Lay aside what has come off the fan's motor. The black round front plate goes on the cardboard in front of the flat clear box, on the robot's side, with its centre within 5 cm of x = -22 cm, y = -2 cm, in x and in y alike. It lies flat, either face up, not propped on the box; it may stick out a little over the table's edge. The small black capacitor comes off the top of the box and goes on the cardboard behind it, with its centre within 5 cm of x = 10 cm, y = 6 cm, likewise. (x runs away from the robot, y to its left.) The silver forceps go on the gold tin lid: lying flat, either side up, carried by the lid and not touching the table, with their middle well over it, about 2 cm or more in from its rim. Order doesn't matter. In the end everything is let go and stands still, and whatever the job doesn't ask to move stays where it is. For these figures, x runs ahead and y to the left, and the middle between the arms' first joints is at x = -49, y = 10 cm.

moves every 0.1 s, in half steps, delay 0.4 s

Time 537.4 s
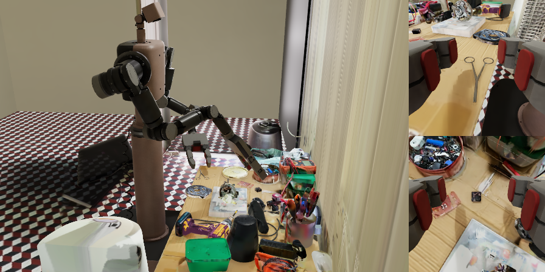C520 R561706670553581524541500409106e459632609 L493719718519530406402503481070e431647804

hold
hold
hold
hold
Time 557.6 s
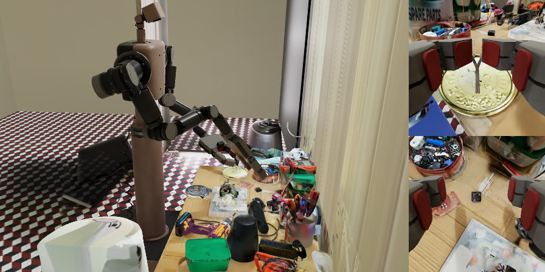C520 R561706670553581524541500409106e459632609 L541719723560529426422504438009e439646789

L499508498
L499516498
L499520498
L501518502499500503500
L501516502
L501516502
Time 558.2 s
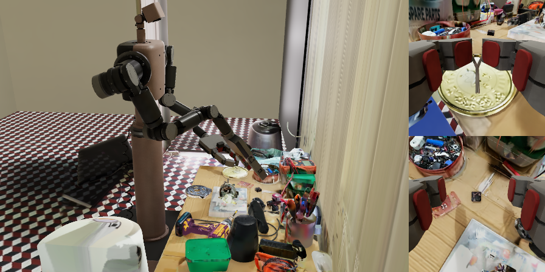C520 R561706670553581524541500409106e459632609 L541720722560529426422503438009e440646789

L500516500
L501516502
L503512501
L503508501
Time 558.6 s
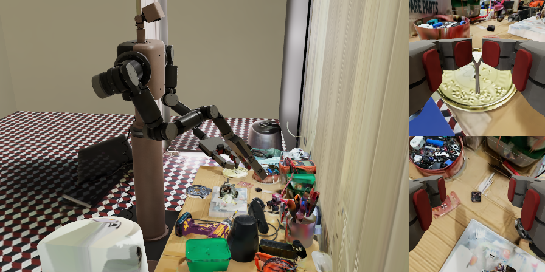C520 R561706670553581524541500409106e459632609 L541724722560530425422502438009e444646792

L500502504500500500516
L495498507500500500516
L495498507500500500516
L493500508500500500515
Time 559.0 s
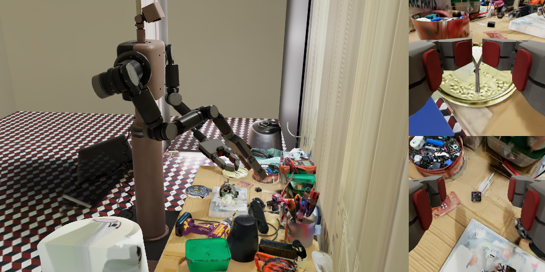C520 R561706670553581524541500409106e459632609 L541727722560530425422502438009e448645795

L496494505500500500512
L498492504500500500514
L495484503500500500518
L494476506500500500520
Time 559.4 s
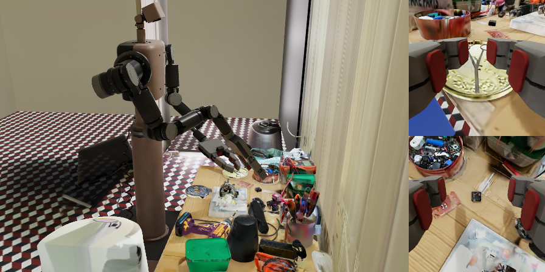C520 R561706670553581524541500409106e459632609 L540727724560530426422502438034e447645795

L495476503500500500505
L494478506500500500527
L492476507500500500528
L492476509500500500509
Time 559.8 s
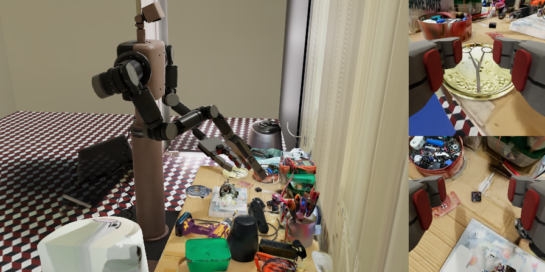C520 R561706670553581524541500409106e459632609 L540724725560530426422502438058e443646793

L491474508
L493480508500500500505
L493480508500500500521
L491478512500500500523
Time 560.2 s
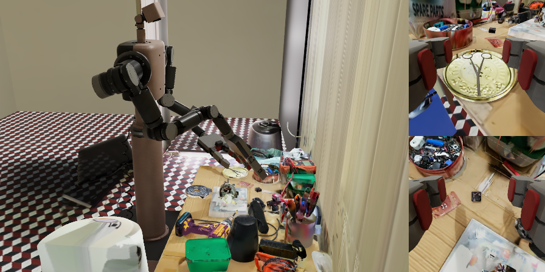C520 R561706670553581524541500409106e459632609 L539719727560530426422502437084e436646790

L489478513500500500508e469500506
L489478513e468500509
L488478511
L493486508
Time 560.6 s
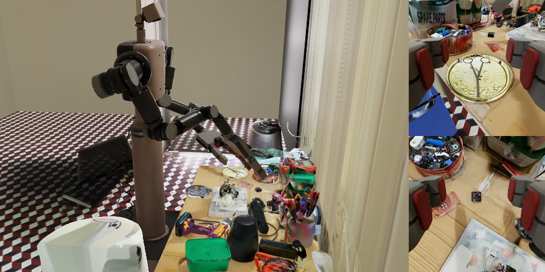C520 R561706670553581524541500409106e459632609 L537714729560530426422502438102e432646788

L495496503
hold
hold
hold
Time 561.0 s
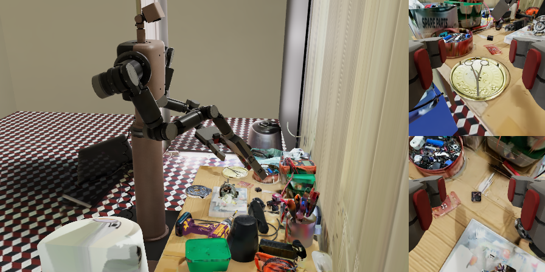C520 R561706670553581524541500409106e459632609 L535709731560530426422502437106e427646789

hold
hold
hold
hold
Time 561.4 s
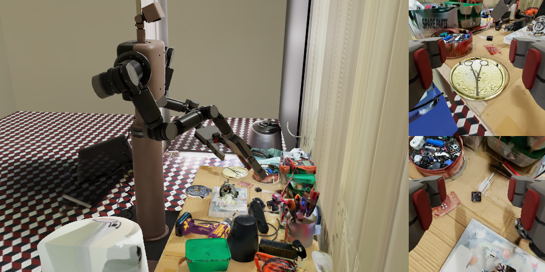C520 R561706670553581524541500409106e459632609 L535709732560530426422502438106e426646789

hold
hold
hold
hold
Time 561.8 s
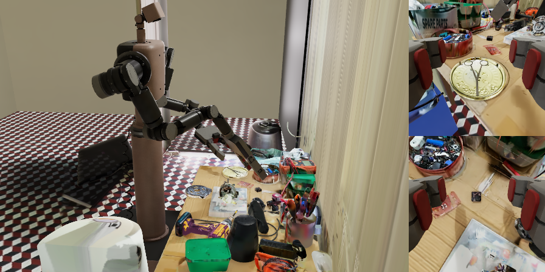C520 R561706670553581524541500409106e459632609 L535709732560530426422502438106e426646789

hold
hold
hold
hold
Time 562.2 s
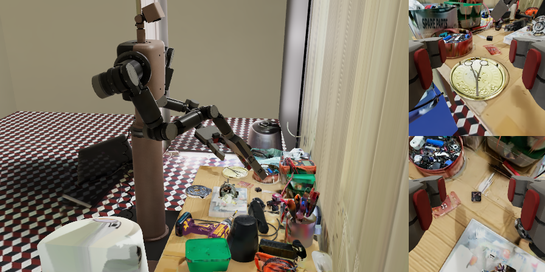C520 R561706670553581524541500409106e459632609 L535709732560530426422502438106e426646789

done
